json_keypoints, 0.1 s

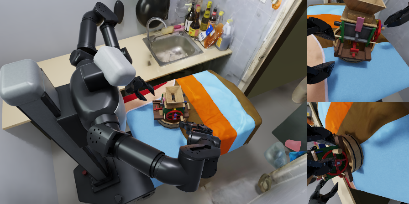R 411 -131 161, 5 74 -67, -90 32 29, 34. L 303 131 142, 47 -44 -77, -80 14 -58, 60. Camera 32 -555 1146, 23 53 -82, 92 -40 0
{"right": {"points": [405.6, -219.4, 241.3, 435.4, -139.4, 152.8, 386.9, -122.1, 168.4]}, "left": {"points": [246.0, 183.4, 234.0, 270.6, 136.5, 119.2, 334.5, 125.2, 165.1]}}

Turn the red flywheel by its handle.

{"right": {"points": [404.2, -243.5, 262.9, 434.6, -164.0, 174.1, 385.7, -146.4, 189.6]}, "left": {"points": [245.9, 183.6, 233.8, 270.4, 136.8, 118.9, 334.6, 125.4, 165.0]}}
